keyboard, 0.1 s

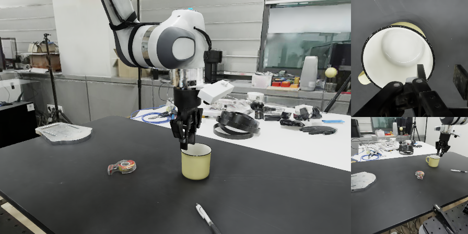R 35 275 648, 3 100 5, -55 6 -83, 36. Camera 399, 0 29 96, 100 0 0

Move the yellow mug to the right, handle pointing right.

> d1 f4 x1
